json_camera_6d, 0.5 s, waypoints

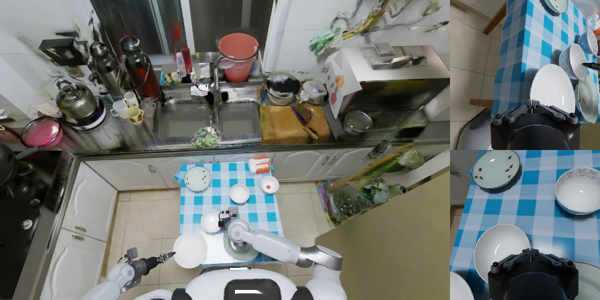R -12 371 1282, -23 11 97, 97 -5 23, 4. L -255 518 1199, 56 3 83, 75 -44 -49, 2. Camera 1363, 1 -49 -87
{"right": {"position": [-0.012, 0.371, 1.282], "rotation": [-0.075, -0.993, 0.092, 0.971, -0.052, 0.234], "gripper": 0.004}, "left": {"position": [-0.255, 0.518, 1.199], "rotation": [-0.351, -0.895, 0.275, 0.749, -0.445, -0.491], "gripper": 0.002}}

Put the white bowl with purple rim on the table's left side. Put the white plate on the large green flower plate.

{"right": {"position": [-0.011, 0.373, 1.290], "rotation": [-0.076, -0.993, 0.091, 0.972, -0.053, 0.231], "gripper": 0.000}, "left": {"position": [-0.255, 0.518, 1.199], "rotation": [-0.351, -0.895, 0.275, 0.749, -0.444, -0.491], "gripper": 0.000}}
